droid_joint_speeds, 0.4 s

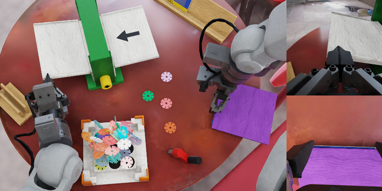R joints -98 -31 9 114 88 -18 -4, 271 -432 27, 9 5 -99, 53 -85 0, 91. L joints 29 -69 38 -92 -45 10 -37, 598 -91 115, 87 -41 -28, -42 -91 1, 0. Camera 93 -8 971, 31 -26 -91, -65 -76 0

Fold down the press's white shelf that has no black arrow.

[0.01, 0.00, -0.01, 0.00, 0.00, 0.00, 0.01, 0.08, 0.02, -0.01, 0.03, 0.12, 0.03, -0.11, 0.06, 1.00]
